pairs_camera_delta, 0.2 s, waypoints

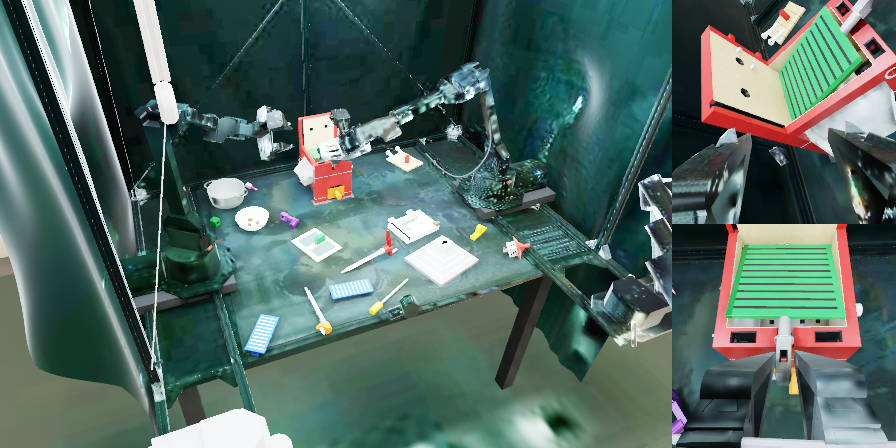R 0 -196 1487, -31 15 94, 92 -19 34, 11. L -146 -262 1503, 76 3 65, 11 98 -18, 55. Camera 936, 0 -78 -62

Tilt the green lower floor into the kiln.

R: position x=+3 y=+17 z=+10 rotation rx=+2.1 ry=+0.5 rz=-1.5 grip=-11 | L: position x=+0 y=+0 z=-1 rotation rx=-0.3 ry=+0.0 rz=-0.4
